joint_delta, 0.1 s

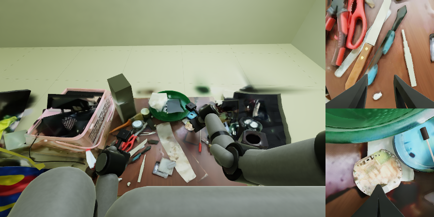R joints -10 -17 11 -59 -59 35 -45, 600 -109 21, 33 23 -92, 59 -81 0, 0. L joints 39 15 1 -144 -50 66 -61, 374 223 95, 40 -16 -90, -37 -93 0, 33. Torso joints 177. Base. Camera 64 58 726, 69 0 -72, 0 -100 0

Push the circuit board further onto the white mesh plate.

R505500498494500503498500 L500501500499500500500501
